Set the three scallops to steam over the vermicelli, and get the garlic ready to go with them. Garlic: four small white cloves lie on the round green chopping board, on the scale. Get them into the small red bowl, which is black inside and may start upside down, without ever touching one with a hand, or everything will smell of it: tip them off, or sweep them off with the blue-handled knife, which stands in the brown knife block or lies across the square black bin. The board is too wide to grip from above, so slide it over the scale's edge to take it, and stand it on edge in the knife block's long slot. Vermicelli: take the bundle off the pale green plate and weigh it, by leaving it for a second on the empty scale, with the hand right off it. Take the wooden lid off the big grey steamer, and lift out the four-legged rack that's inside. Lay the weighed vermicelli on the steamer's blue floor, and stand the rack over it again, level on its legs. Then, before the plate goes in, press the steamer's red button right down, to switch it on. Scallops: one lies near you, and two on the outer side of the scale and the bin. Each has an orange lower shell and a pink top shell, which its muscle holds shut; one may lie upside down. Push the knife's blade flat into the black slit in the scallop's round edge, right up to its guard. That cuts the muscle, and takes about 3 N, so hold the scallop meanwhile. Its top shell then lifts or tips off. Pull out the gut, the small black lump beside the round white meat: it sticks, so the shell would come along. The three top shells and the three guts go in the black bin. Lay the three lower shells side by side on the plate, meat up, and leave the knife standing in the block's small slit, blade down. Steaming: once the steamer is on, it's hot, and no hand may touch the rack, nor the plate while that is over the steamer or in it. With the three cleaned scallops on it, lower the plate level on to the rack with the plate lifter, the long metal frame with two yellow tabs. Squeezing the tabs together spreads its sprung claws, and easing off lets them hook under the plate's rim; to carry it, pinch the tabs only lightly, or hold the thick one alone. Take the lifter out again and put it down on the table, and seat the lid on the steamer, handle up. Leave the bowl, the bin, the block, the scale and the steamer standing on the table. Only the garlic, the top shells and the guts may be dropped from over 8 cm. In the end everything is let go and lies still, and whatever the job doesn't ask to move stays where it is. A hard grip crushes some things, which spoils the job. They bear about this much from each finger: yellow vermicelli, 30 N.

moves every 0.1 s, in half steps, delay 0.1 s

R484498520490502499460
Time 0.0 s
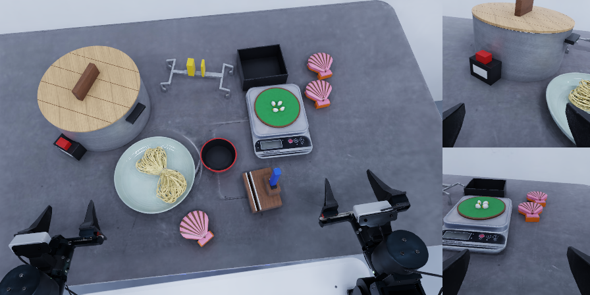C566 R566662305484521596598495518088 L420666291494526596599491509088

R468498539478502498460
R444484571468508499460
R430476593460512500460
R419484606452514501460
R419496606446514500472
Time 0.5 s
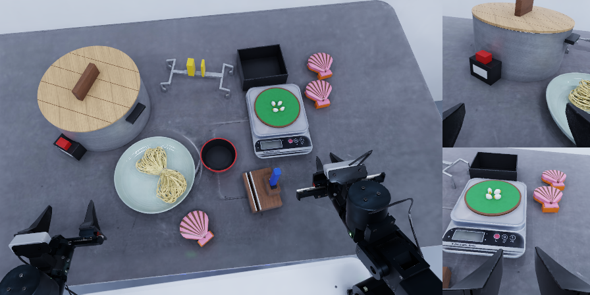C566 R553661319486547587598496518018 L420666291494526596599491509088

R419516598442514498491
R420528590440512496500
R423542584440512496500
R423548580440510496500
R426554577440510496500
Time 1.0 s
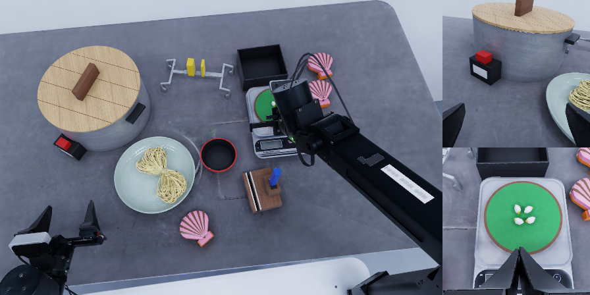C566 R533663345494580560599499511000 L420666291494526596599491509088

R428556573440510496500
R444552553448508495500
R461548530456506495500
R483532506472504495500
R499524490484504496500
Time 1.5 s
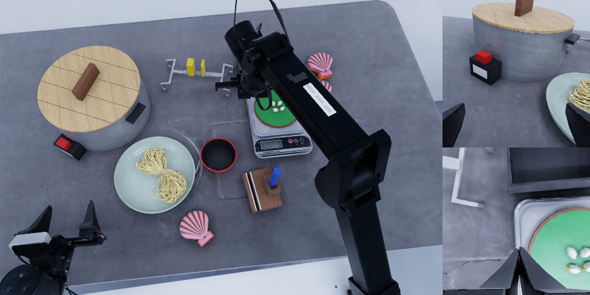C566 R517672362497596529600501507000 L420666291494526596599491509088

R505514488492502497500
R502510496
R502510496
R500510496
R500510498
R502508498
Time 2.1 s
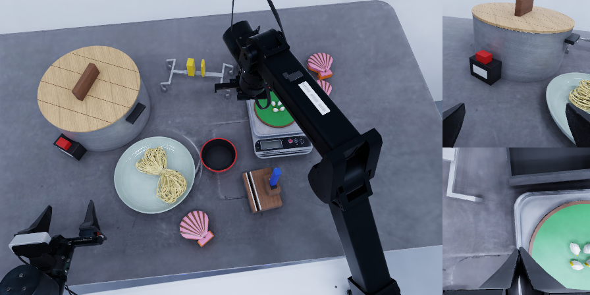C566 R517673361499597525600500506000 L420666291494526596599491509088

R500506500
hold
hold
hold
hold
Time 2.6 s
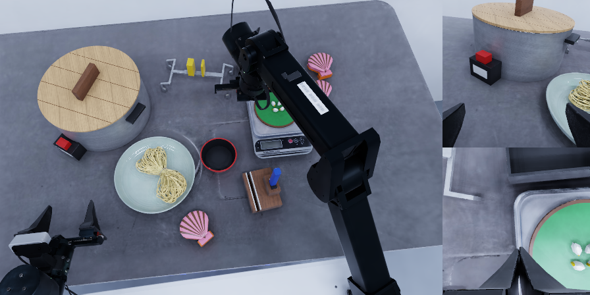C566 R517674361499597524600500506000 L420666291494526596599491509088

hold
R500516498
R502532498
R502540500
R499534506
R509514507
R522502504
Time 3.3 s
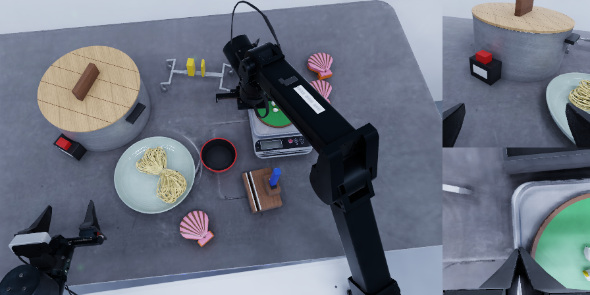C566 R518682359500597523600499506000 L420666291494526596599491509088

R534504502
R542504500
R552502501501502494500
R562502500499504490500
R568504501499504488500
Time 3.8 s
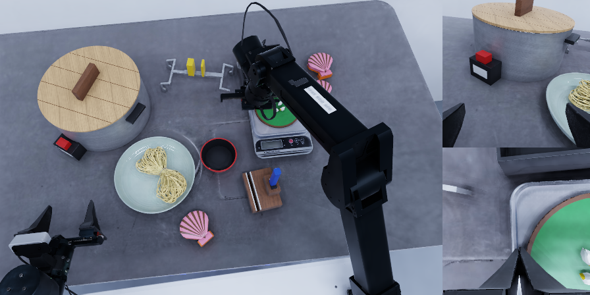C566 R521682359494597525600504506000 L420666291494526596599491509088

R553502497501500492500
R541502496501498494500
R538502498
R528500499
R518498498
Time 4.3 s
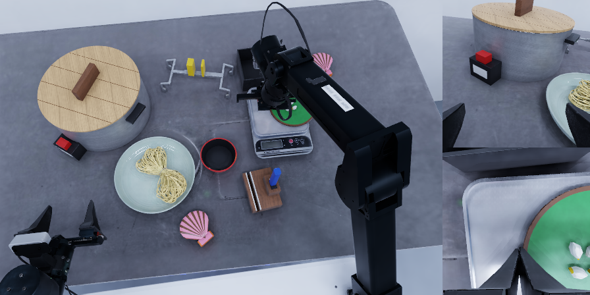C566 R530682359497597524600502505000 L420666291494526596599491509088

R508484499
R506470499
R502460502
R498462500
R500478498
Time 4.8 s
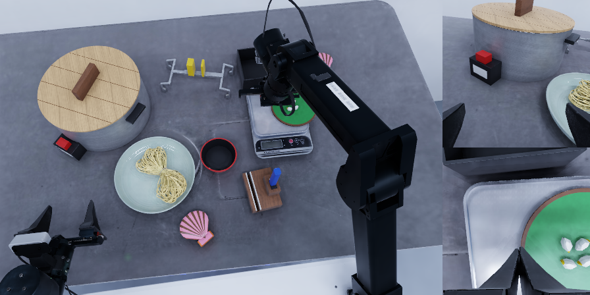C566 R531676359498597525600501505000 L420666291494526596599491509088

R502494498
hold
hold
hold
hold
hold
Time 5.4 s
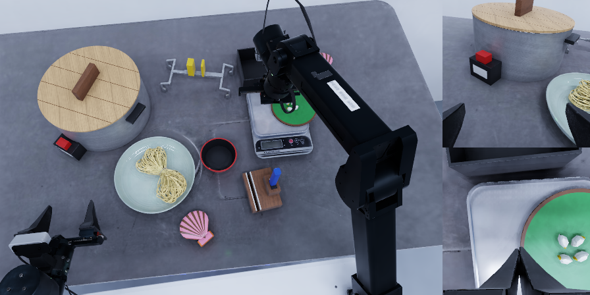C566 R531675359499597524600500505000 L420666291494526596599491509088

hold
hold
R514474497499500506530
R529452495499502510530
R553458491498508538521
R567480491499514564500
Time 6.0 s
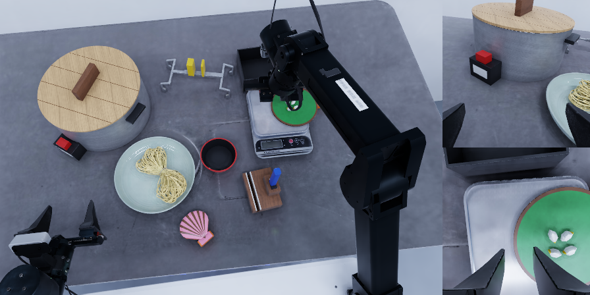C566 R534671358495597523600505504027 L420666291494526596599491509088

R573498494498516578500
R565500497502516581500
R555494494501514583500
R555490494503512585500
R561494494503512583500
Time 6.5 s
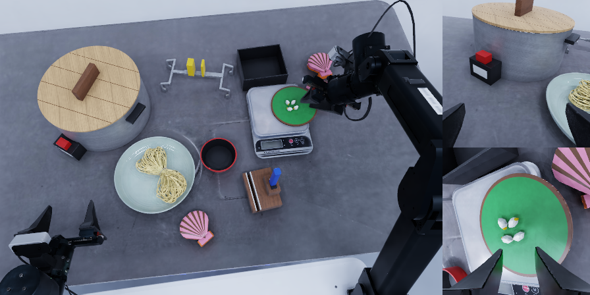C566 R553672355446580525580558486029 L420666291494526596599491509088

R563500493503514583500
R539528492502508557500
R519548494505502531500
R498530500507496511500
R496506502508496505500
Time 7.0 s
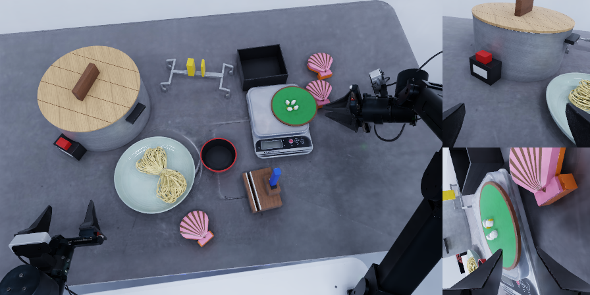C566 R564680353420551531547586479029 L420666291494526596599491509088

R496490502506498505500
R496490502504498504500
R496490502
R496492500
R498496498
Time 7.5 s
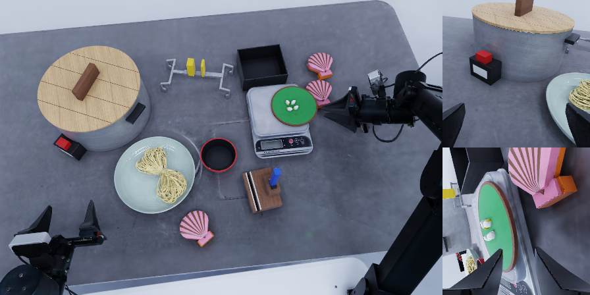C566 R564680354419550531546587482029 L420666291494526596599491509088

hold
hold
hold
hold
R484506514
R467510527
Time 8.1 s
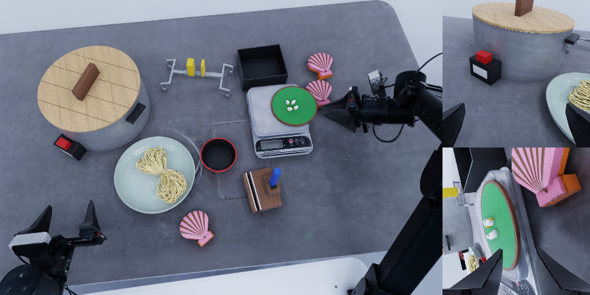C566 R564680354418549531545587482029 L420666291494526596599491509088

R459514530
R461516524
R480514516
R495510508
R502506504
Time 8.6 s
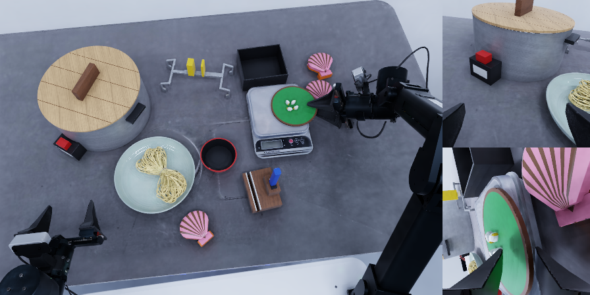C566 R556682358417548530545588483029 L420666291494526596599491509088

R502504502
R502504502
R502504502
hold
hold
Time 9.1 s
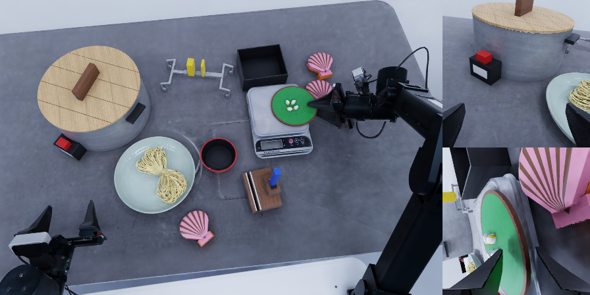C566 R556683358418549531545587482029 L420666291494526596599491509088

R500500500500500498495
R500500500502500500495
R500498500502500500490
R500496502500500500490
R500496502500500500493
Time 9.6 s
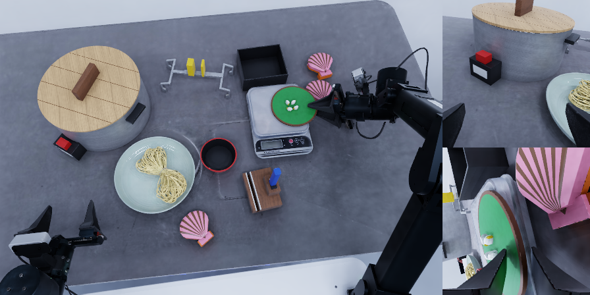C566 R556683358418549531546587482019 L420666291494526596599491509088

hold
hold
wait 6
R500492500503500506495
R500484500507500515495
R500476500510500523493
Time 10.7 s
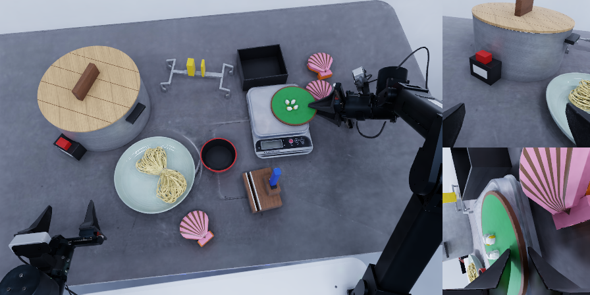C566 R556682358417547531544588483014 L420666291494526596599491509088

R500474500509500525494
R498466500511502527495
R496460500513504530495
R488446497513508530495
R483436494513512526495
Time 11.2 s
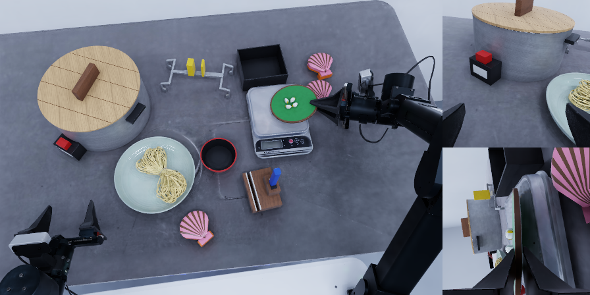C566 R555675357411527536524596488006 L420666291494526596599491509088

R467430485516510524495
R456430477516506524495
R439450464512498515505
R432468455511492507500
R427484448510488501500
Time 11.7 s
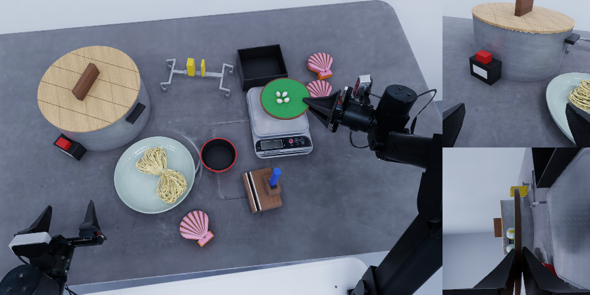C566 R545664351410510542509599495006 L420666291494526596599491509088

R427492448510488499500
R427492448510488499500
R425492448510488499500
R436502455513490493500
R446512462515492490500
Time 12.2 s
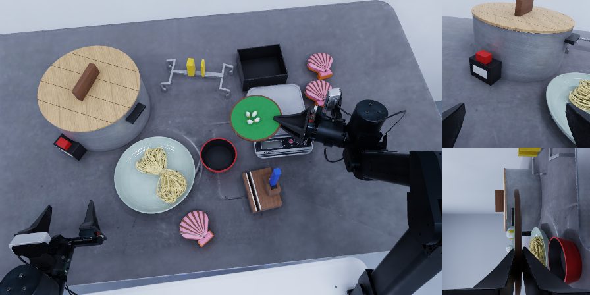C566 R527663338406509532509600500006 L420666291494526596599491509088

R470526481516498484500
R489532493514500481500
R500522500512502485500
R502508502509500493500
R500498502506500499500
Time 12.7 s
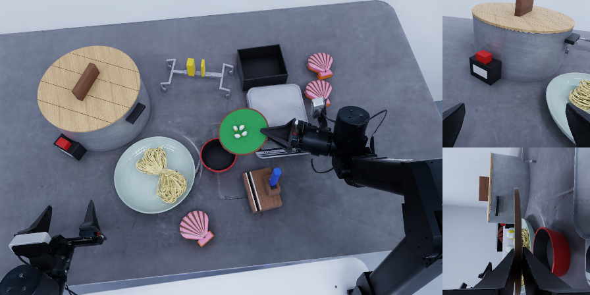C566 R522668334406517530520598507006 L420666291494526596599491509088

hold
hold
hold
hold
hold
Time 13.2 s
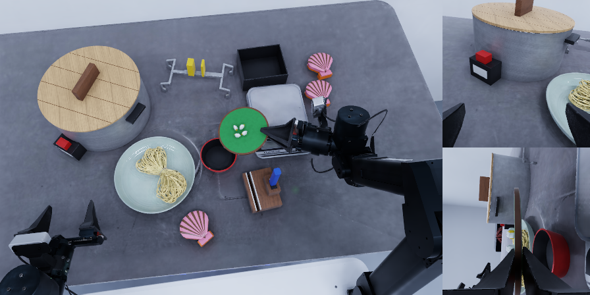C566 R522668334406516531520598508006 L420666291494526596599491509088

hold
hold
R502508498502500496490
R503516494505500492494
R501524490508500483494
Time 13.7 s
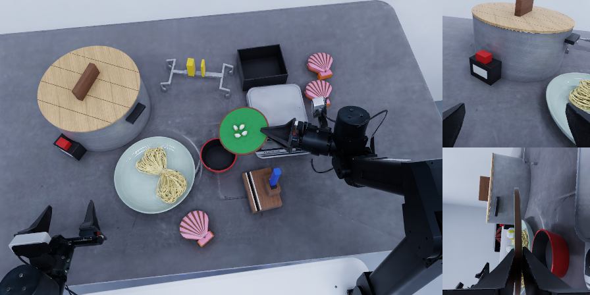C566 R522668334406517531521597510006 L420666291494526596599491509088

R499526486513500475494
R495516487515500469494
R491508489517500468494
R491498493515498469494
R490492495515498471494
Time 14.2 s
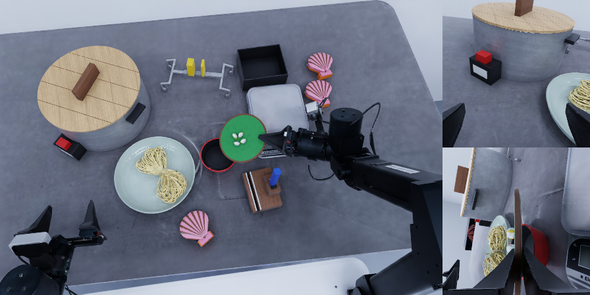C566 R521671332411532533540590520006 L420666291494526596599491509088

R492490495513500475494
R492490495511500475494
R492492495508500479494
R494492495508500483494
R498496498505500490494
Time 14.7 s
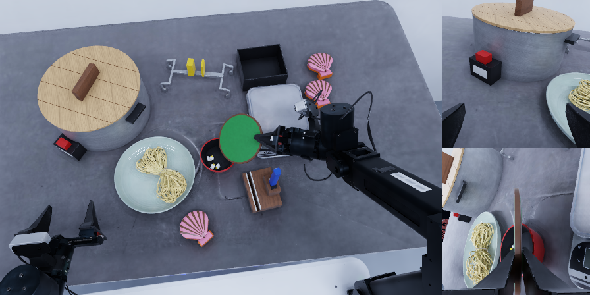C566 R519669331418544536554579528006 L420666291494526596599491509088

hold
hold
hold
hold
hold
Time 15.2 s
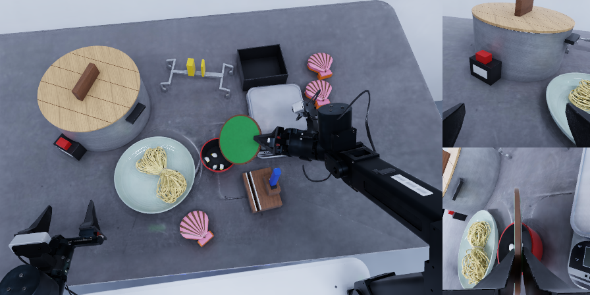C566 R518669330419547537557576529006 L420666291494526596599491509088

hold
hold
hold
hold
hold
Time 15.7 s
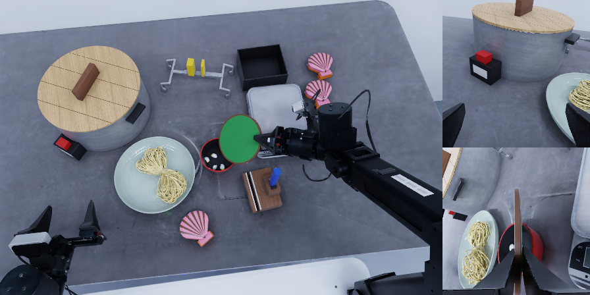C566 R518668330419546537557576529006 L420666291494526596599491509088

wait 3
R500476500
R500452500
R499434486495500485494
R499434470489498471494
R499462448483498450494
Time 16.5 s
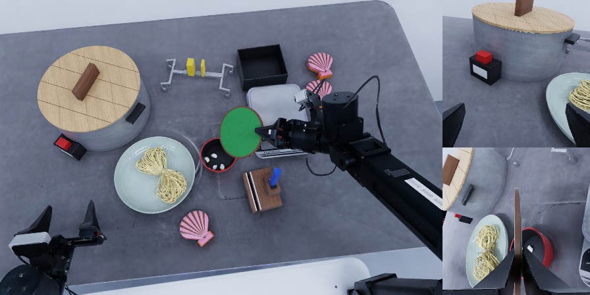C566 R518658330422550537561573530006 L420666291494526596599491509088

R503492436478498437494
R505510428477498431494
R509508431477500429494
R511506433477500429494
R513506433477502429494
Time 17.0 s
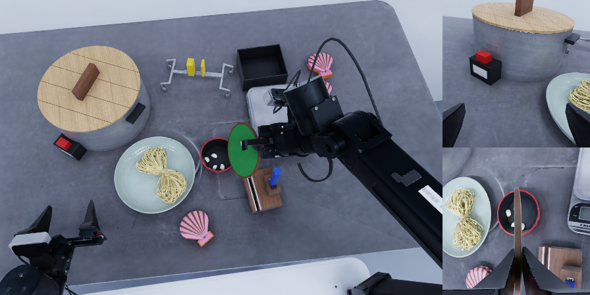C566 R516651317453584527588541526006 L420666291494526596599491509088

R515508435479502431494
R517508437481502432494
R518528460487504452494
R520550478493506473494
R517538494497506490494
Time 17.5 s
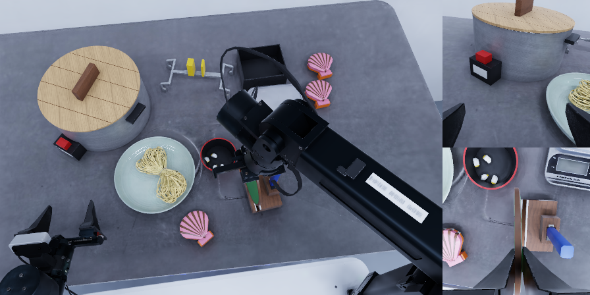C566 R516653304493599515596503526006 L420666291494526596599491509088

R506516501500504496494
R502504502
R504502500
R506502501
R506504501
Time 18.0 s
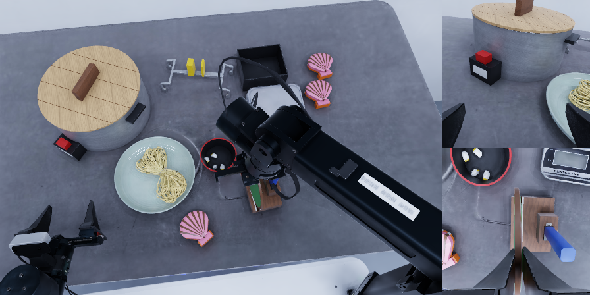C566 R517656304495599514597501525006 L420666291494526596599491509088

R506504499
R504502498
hold
hold
hold
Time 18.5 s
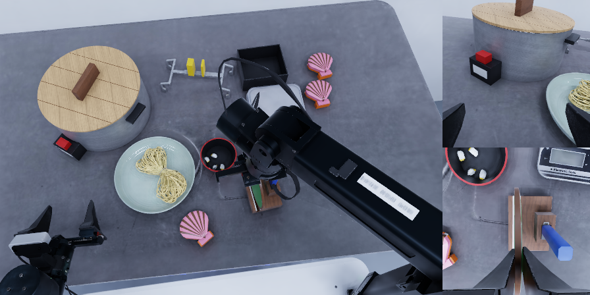C566 R518656304496599514597500524006 L420666291494526596599491509088

hold
R500508500500502498494
R500516498
R500524498
R498526500
R498526502
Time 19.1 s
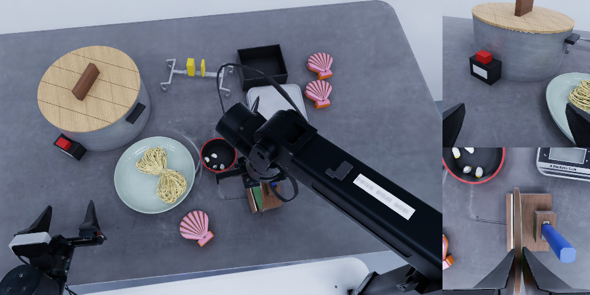C566 R518659303498599514597499523006 L420666291494526596599491509088

R498526504
R498516504
R498506502
hold
hold
